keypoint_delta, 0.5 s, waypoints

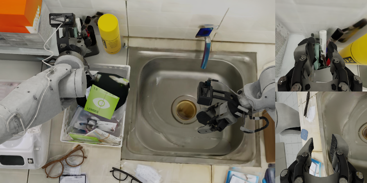R 188 978 141, -70 64 -32, 16 57 80, 38. L -192 976 449, -1 49 87, 100 -3 2, 26. Camera 1118, 0 97 24, 100 0 0

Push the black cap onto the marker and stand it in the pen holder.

R500500500499497496501503504 L501438449542496501462500500
